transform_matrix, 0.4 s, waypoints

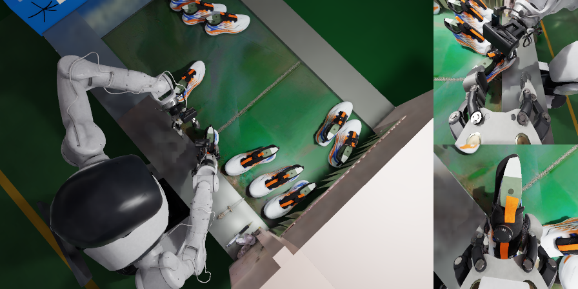R 369 77 96, 43 60 -68, 85 -51 9, 69. L 330 162 208, 5 -88 -46, -98 -12 13, 69. Camera 285 -123 1382, 10 15 -98, 84 -54 0
right matrix: 0.293 0.854 0.431 0.369 0.615 -0.513 0.599 0.077 0.732 0.090 -0.675 0.096; gripper: 0.069
left matrix: 0.170 -0.984 0.047 0.330 -0.451 -0.121 -0.885 0.162 0.876 0.129 -0.464 0.208; gripper: 0.069

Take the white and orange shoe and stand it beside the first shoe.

right matrix: 0.458 0.669 0.585 0.412 0.498 -0.739 0.454 0.070 0.736 0.084 -0.672 0.092; gripper: 0.029
left matrix: 0.426 -0.893 0.144 0.335 -0.363 -0.314 -0.877 0.174 0.829 0.321 -0.458 0.206; gripper: 0.063
